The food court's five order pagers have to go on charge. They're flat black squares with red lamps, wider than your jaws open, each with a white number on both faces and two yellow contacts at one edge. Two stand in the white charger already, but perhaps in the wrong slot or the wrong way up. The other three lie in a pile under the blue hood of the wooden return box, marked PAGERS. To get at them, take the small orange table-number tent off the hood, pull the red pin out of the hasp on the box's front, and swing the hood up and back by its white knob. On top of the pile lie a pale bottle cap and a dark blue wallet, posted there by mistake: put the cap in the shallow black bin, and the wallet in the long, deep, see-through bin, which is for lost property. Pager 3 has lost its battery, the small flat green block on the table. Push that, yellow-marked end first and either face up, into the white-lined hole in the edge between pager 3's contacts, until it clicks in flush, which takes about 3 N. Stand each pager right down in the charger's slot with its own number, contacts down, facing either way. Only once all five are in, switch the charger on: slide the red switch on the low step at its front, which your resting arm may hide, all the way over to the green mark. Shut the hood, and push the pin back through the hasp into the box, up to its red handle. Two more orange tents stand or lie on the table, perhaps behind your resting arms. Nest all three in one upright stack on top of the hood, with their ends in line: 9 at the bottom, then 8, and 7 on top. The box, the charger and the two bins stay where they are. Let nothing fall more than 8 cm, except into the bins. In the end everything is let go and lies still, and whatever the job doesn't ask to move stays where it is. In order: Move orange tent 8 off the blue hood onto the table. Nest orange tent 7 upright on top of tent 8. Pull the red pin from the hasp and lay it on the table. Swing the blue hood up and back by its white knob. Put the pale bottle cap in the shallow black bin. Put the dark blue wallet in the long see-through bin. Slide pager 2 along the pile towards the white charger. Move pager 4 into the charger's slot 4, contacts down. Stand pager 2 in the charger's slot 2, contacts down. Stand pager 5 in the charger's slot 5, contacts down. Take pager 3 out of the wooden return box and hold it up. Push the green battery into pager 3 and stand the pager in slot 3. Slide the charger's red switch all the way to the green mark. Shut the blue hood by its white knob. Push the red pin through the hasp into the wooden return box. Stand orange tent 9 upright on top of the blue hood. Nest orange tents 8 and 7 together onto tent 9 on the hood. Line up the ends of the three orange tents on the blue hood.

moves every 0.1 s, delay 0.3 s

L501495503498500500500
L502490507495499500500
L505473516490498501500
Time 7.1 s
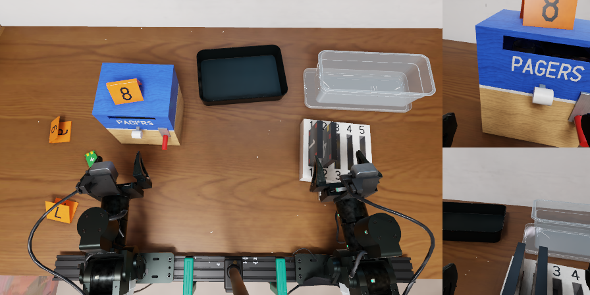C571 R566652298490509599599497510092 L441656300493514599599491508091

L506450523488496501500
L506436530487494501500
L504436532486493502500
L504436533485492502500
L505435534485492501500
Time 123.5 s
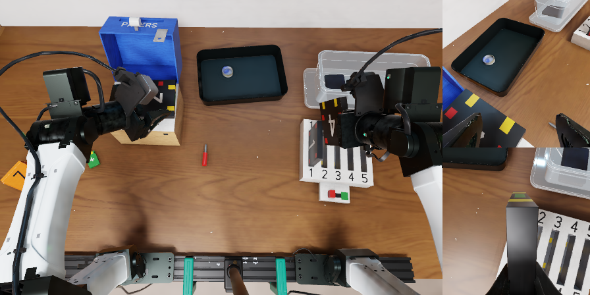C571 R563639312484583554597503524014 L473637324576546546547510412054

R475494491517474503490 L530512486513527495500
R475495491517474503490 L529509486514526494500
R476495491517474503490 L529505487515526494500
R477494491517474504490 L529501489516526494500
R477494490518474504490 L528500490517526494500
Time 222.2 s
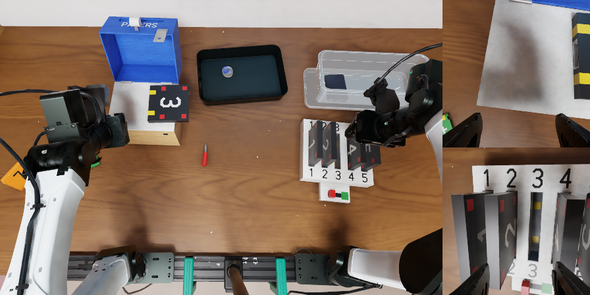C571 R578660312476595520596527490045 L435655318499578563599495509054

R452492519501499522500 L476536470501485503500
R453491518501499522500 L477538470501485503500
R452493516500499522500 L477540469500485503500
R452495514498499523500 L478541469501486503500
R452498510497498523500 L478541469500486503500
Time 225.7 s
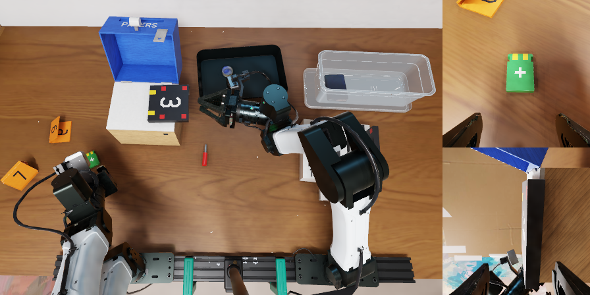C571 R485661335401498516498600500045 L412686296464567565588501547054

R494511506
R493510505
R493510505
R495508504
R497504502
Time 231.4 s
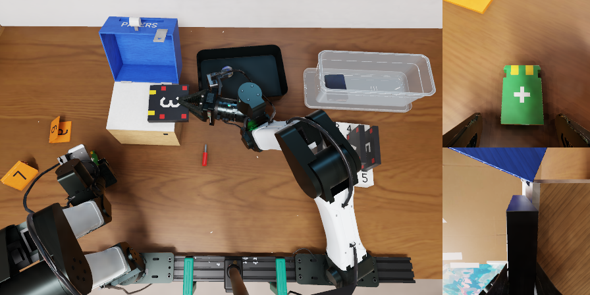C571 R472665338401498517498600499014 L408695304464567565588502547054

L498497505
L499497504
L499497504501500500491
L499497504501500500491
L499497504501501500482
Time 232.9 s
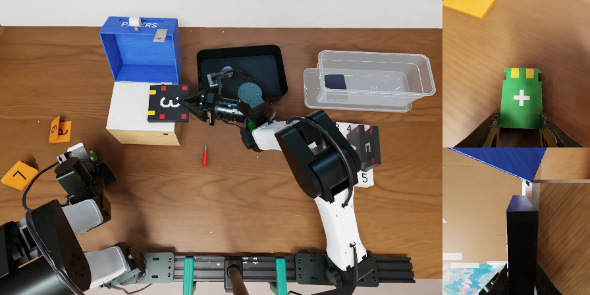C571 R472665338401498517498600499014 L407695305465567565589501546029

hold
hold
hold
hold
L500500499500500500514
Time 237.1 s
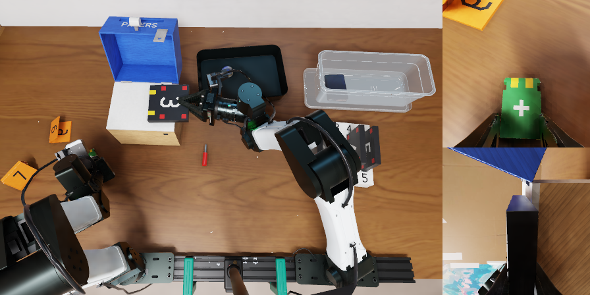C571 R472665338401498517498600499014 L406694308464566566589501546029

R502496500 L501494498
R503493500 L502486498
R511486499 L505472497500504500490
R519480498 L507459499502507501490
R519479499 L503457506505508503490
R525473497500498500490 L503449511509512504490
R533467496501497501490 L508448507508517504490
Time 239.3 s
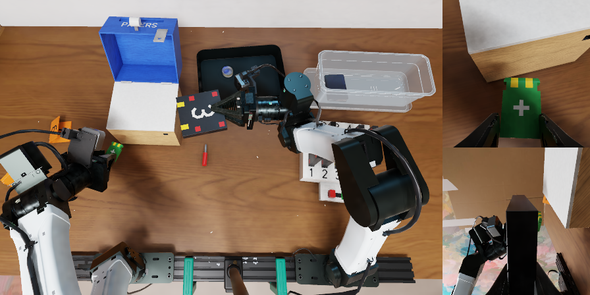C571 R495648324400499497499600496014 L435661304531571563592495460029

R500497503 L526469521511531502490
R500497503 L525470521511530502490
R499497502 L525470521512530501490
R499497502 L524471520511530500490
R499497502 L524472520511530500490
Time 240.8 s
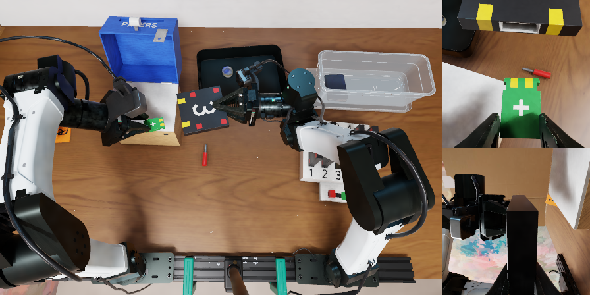C571 R495646325400499497499600498014 L460648317571569515523497403029

L510486509505501497490
L510486508505500497490
L510486509505500497490
L510486508504500497490
L510486506504500497490
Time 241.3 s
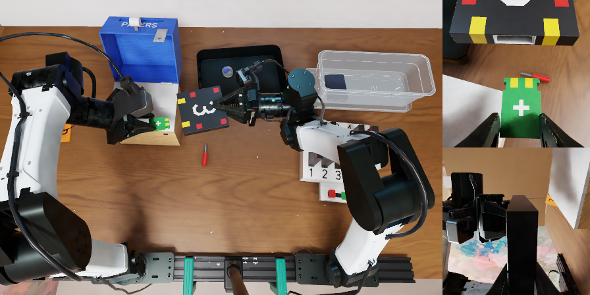C571 R495646325400499497499600498014 L463648317571569514520498402029

L509486507504499497490
L507486506504499497490
L506486505504499497490
L505486504504500497490
L505486504504500497490
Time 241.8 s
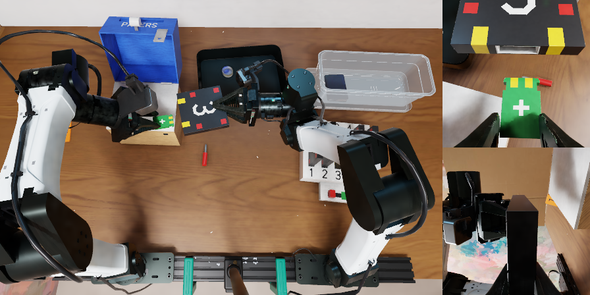C571 R495646325400499497499600498014 L465648318571569514520498402029

L505486504504500497490
L505486504504500497490
L504487504504500497490
L503488503504500498490
L501490502504500499490
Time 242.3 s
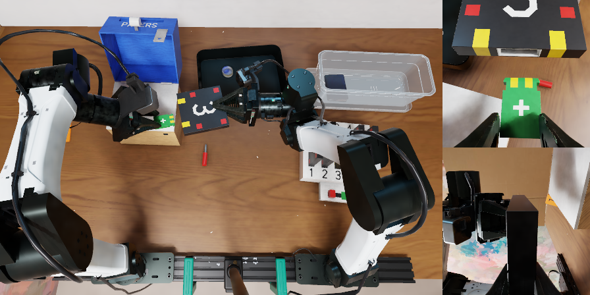C571 R495646325400499497499600498014 L466648318572568514521498402029

L501493501
L500496501
hold
hold
hold
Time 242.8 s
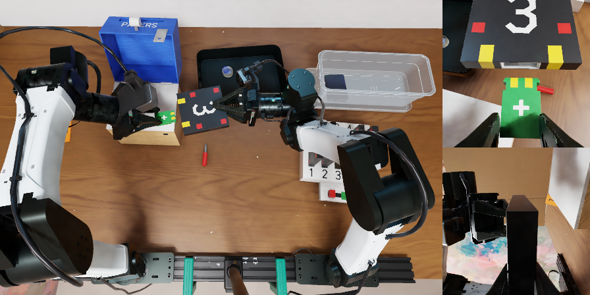C571 R495646325400499497499600498014 L467645319573566516521501402029

L501501501
L503501501
L504501501
L505501501
L503501500
L502501499
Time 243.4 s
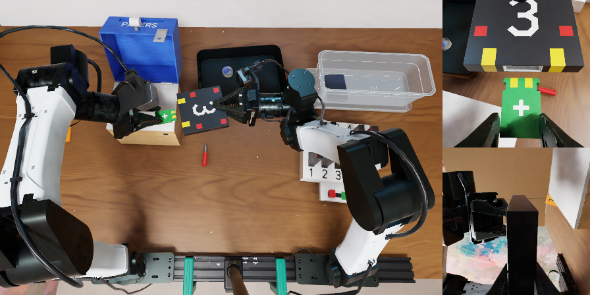C571 R495646325400499497499600498014 L468645320573566517521502402029

hold
hold
L500501499
L501502499
L503502500498500500490
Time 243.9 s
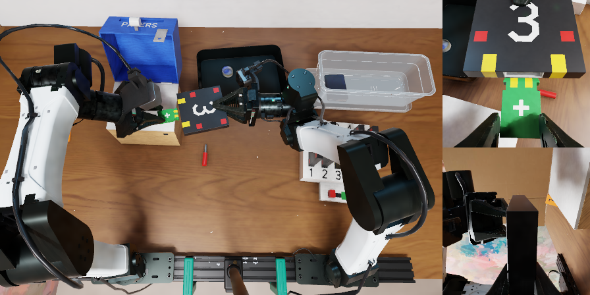C571 R495646325400499497499600498014 L468644320574566517521501402029

L505502500
L506502501
L507502502
L508502502
L509501501
L506501500
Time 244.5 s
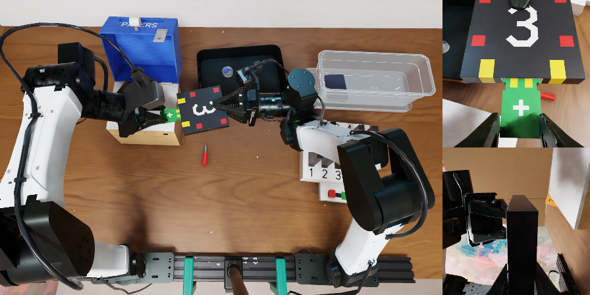C571 R495646325400499498499600498014 L470644320573566516521501402029

L506501500
L507501500
L506502499
L505502499
R500501498 L505502499500499499490
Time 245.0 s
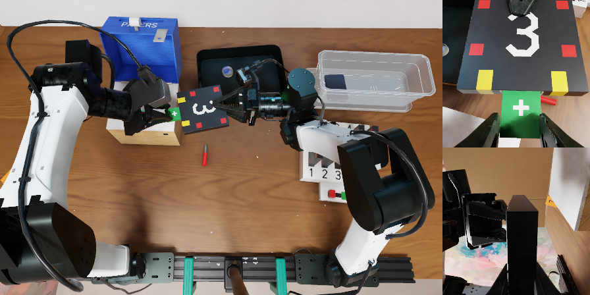C571 R495646325400499498499600498014 L473645321573566516521501402029

R500501498 L504502498
R500501497 L503502497
R500501497 L502502496
R501502498 L502502496
R501502498 L502503496
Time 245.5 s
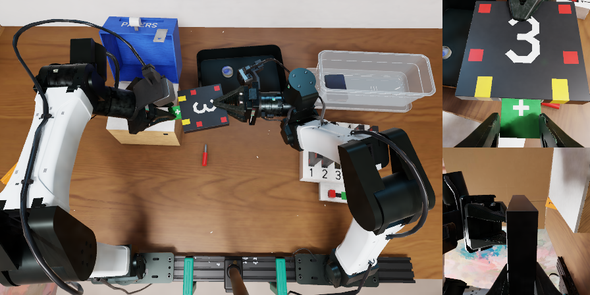C571 R496646326400499499499600498014 L474644322573567517522502402029

R500502498 L502503496
R500502498 L502503497
R500502499 L501502498
L500502499
L500502500
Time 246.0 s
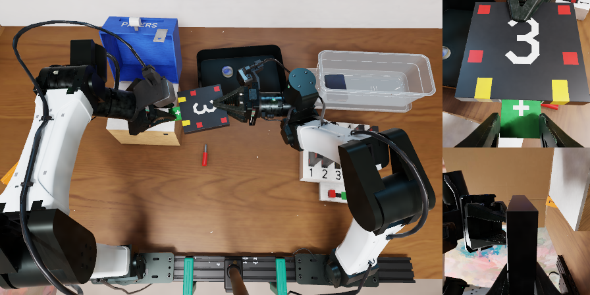C571 R496646325400499498499600498014 L475644321573566517521502402029

L499502500
L499502500
L499502500
L500502500
L500502500
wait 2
L499501500499500501514
L500501500499500501513
L499501500500500501509
L499501500
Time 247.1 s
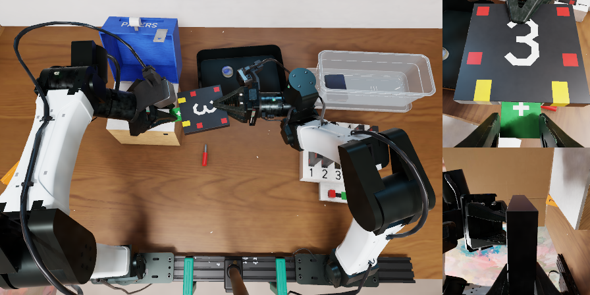C571 R496646325400499497499600498014 L475644321574566517521501402036

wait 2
L492501499
L485501498
L479501497501500496491
L476501500504500493491
L483501501504501493482
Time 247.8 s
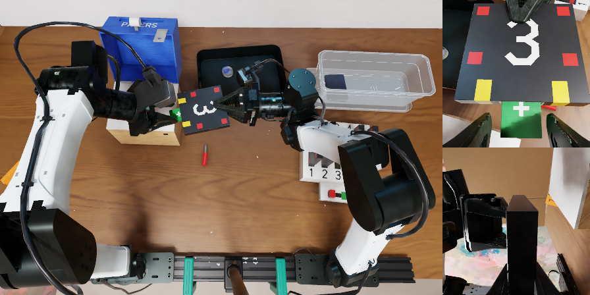C571 R496646325400499497499600498014 L474645320573566516521500402041

L492503500505503487482
L496505499506504481483
L495506499506503476487
L496504499507503474490
L500500501509502476500
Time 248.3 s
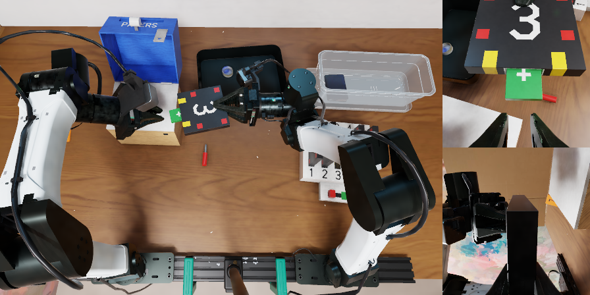C571 R496646325400499497499600498014 L467646319581556518522500402007

L503497504511502478500
L506495504509501485500
L506495505507500490500
L507496504504499494500
L506496503502500496500
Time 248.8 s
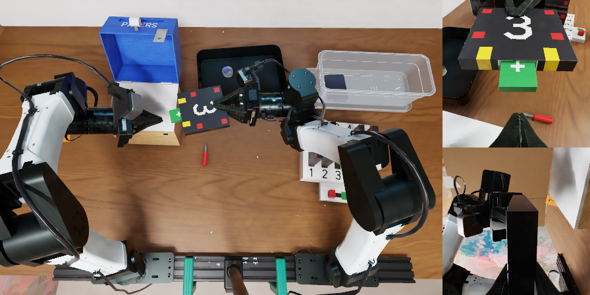C571 R496646325400499497499600498014 L467648319592535517519499402000

L505496500500500496500
L503495500501499497500
L502495501501499497500
L502495500
L502494500
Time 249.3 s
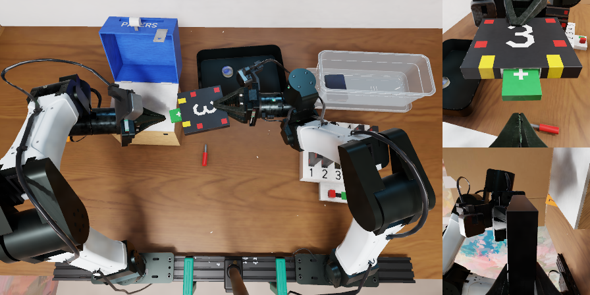C571 R496646325400499497499600498014 L468648320593532519519502402000

L501495500
L501497499
L500498499
hold
hold
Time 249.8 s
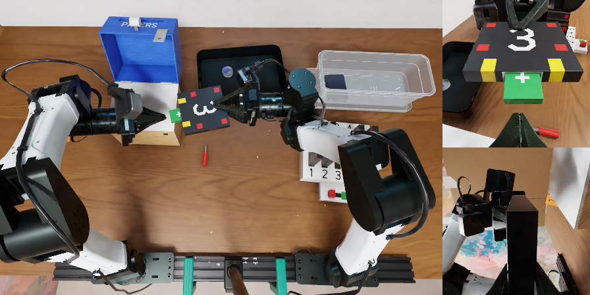C571 R496646325400499497499600498014 L469648320593530519520501402000

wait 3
L501500500
L502500500
L506501501499502501500
L509501501
L513501503498503500500
L514501504498503500500
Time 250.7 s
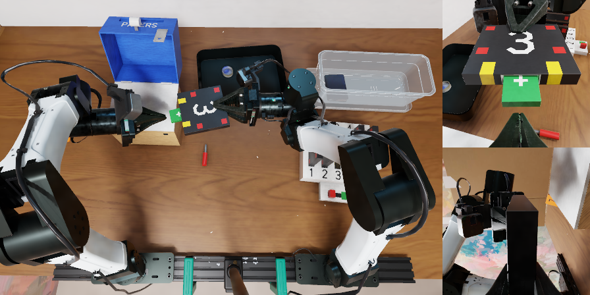C571 R496646325400499497499600498014 L469647320594529519520502402000

L514501504497502500500
L512500505497502500500
L511500503496501499500
L510500504
L510500504498501500500
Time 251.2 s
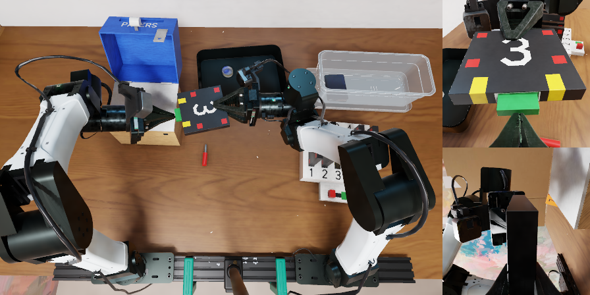C571 R496646325400499497499600498014 L475647321594530515515502401000

L511500501497502499500
L511500501497502499500
L508499502
L507500501
R498500498 L506500500
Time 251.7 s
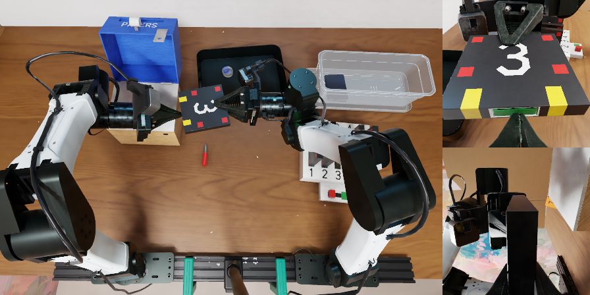C571 R496646326400499499499600498014 L478647322594530514514501401000

R498500497 L506500500
R498500498 L506500500
R498500497 L506500499
R498500497 L505500499
R498500497 L505500499
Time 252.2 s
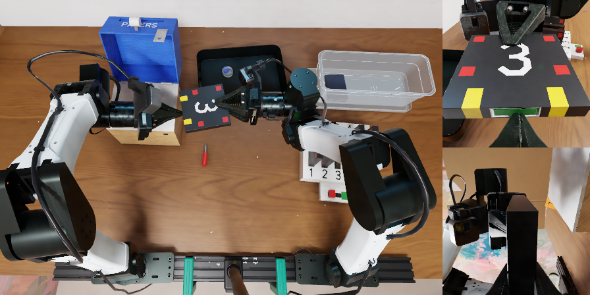C571 R497646326400499500499600498014 L478647322594530514514500401000

R498500497 L505499499
R497500497 L500499498
R497500497 L495500498500499500500
R497499498 L489499498502498500500
R497499499 L484499498502497500500
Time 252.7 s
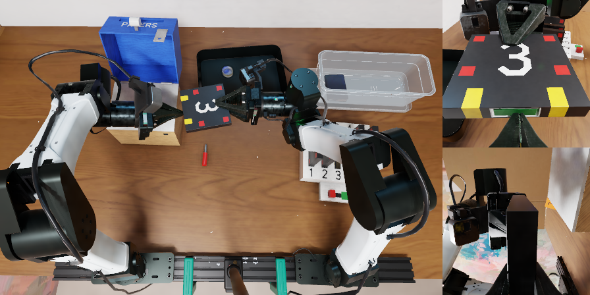C571 R497646326400499500499600498014 L479648322594530513514499401000

R497499499 L481499497503496500500
L481499499504496501500
R501499502 L484499500504497501500
R503499504 L483499500503497501500
R504499505 L482500501503496501500
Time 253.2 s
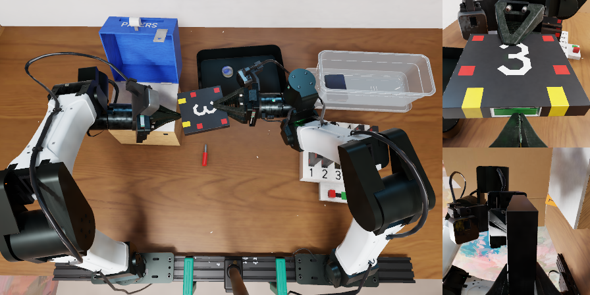C571 R495646324400499497499600498014 L477648320594530514515498401000

R504499505 L480500502504496501500
R504499504 L480500502503495501500
R503499503 L482500502503496501500
R502499503 L485501502503496501500
R502499503 L487501502502497501500
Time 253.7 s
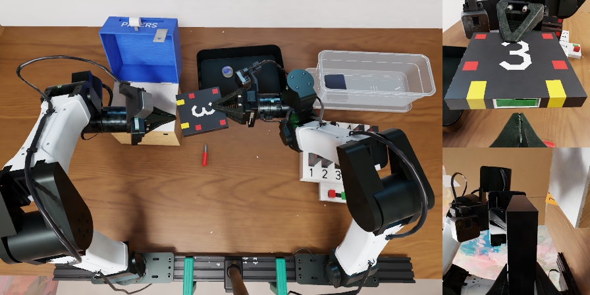C571 R495646324400499497499600498014 L474647319594529516517499401000

R502499503 L488501501502497501500
R502499502 L488500502502497501500
R501499502 L489500502501497501500
L489501502501497501500
L491501501
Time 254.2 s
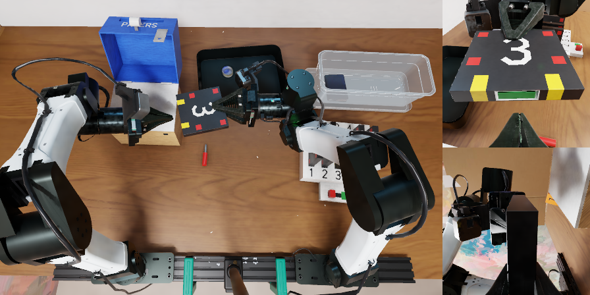C571 R495646324400499497499600498014 L473647319594529517517500401000

L495501500
L498501500
hold
hold
R503493499501502500490 L498497504499498502540
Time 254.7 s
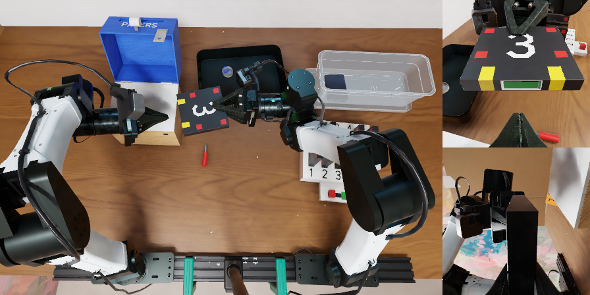C571 R495646325400499497499600498014 L470647320594529519520502402000

R505487496 L496494508499495502540
R510474490502504499490 L494487515496490503532
R515460484504506499490 L492482519493486503511
R516457481506506499490 L492484516488485501505
R522464481507506495490 L491483520484481501500
R529474482505507490490 L489481527483478501500
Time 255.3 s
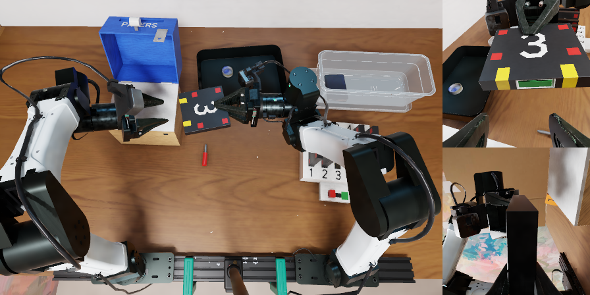C571 R498642324400501501501600494014 L468643325591532527526509404049

R536483485509506485490 L488476531483475502500
R538482490516504482490 L488472533483474502500
R525479497524500488490 L491477526488479502500
R525479499527498487490 L491476528490480502500
R529485495520498484490 L489474531491478503500
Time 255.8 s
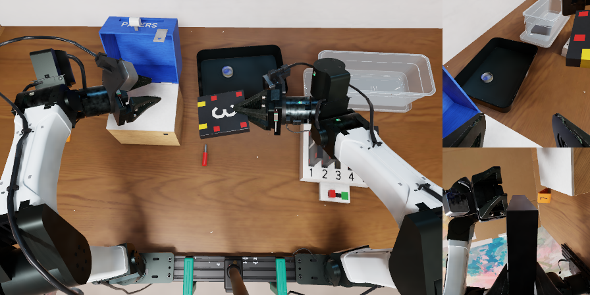C571 R511636316403521508519595476014 L463635335580540545549500413049

R524486497518498487490 L491477528494482503500
R526484500521498486490 L490479530493480503500
R530486496516499483490 L488478533491478504500
R524488497514499486490 L490482529493482503500
R527487499515499484490 L489487531493480504500
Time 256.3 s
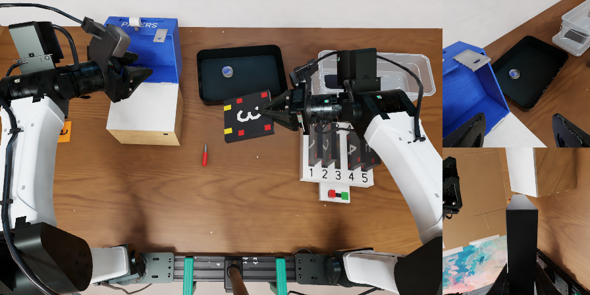C571 R522634315409540512538591487014 L459626343567547558567495426049

R532489495511499481490 L487491533491477504500
R540490495510501478490 L487491536491474505500
R543491497511501476490 L485493535491472505500
R544494496510501475490 L485501531491470505500
R544494495509501474490 L485507529491470506500
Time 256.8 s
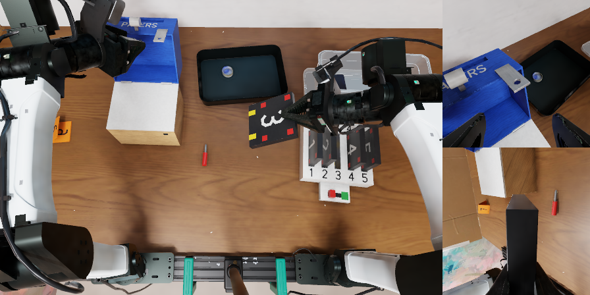C571 R536633313422561516560579488014 L456617353549555567583495444049

R545493494508501474490 L485514525491469506500
R546493493507502473490 L485516524492469506500
R547493493506502473490 L486515521494471506500
R547494492505502473490 L487512519495474505500
R548494492505503473490 L489507514497481504500
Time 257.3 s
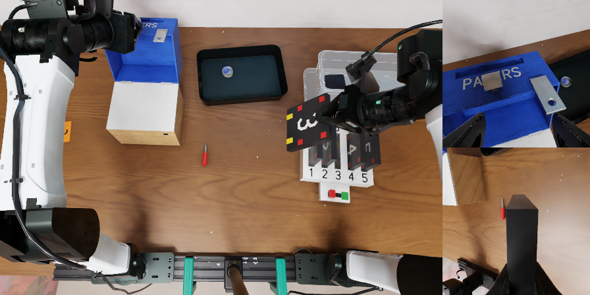C571 R556633310450584522584553488014 L452620361520567572597498476049

R548494491504503473490 L492503511500488503500
R546495492503503473490 L494500509501492502500
R545498493502503473490 L498500508501495501500
R532511500500500477490 L499500508501496501500
R520524507498498481490 L500500508501497501500
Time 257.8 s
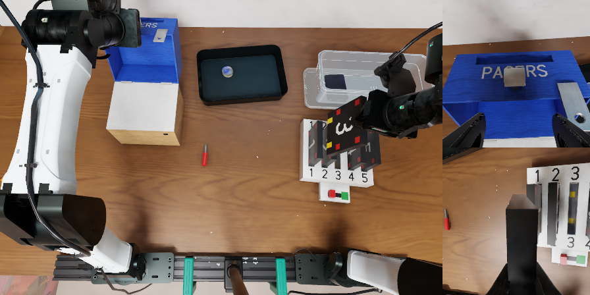C571 R573634308478594525595527485014 L450622363506571571600500491049

R509531505495497487490 L501500507
R502540501489497492490 L501500505
R500546503486497495490 L501499504
R498551504485497497490 L500498502
R497541501488497498490
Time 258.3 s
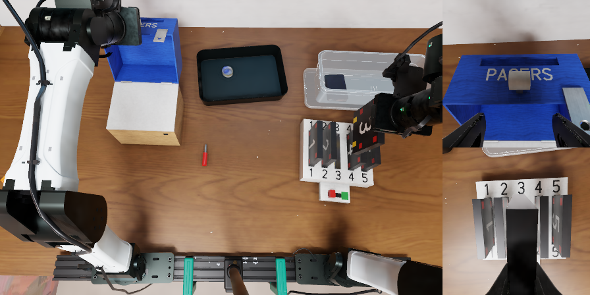C571 R582639311499597526599505485014 L450623364504571571600501494049

R496534498490498499490
R496529497492498500490
R496530497492498500490
R495529496492498501490
R495526495493498500490
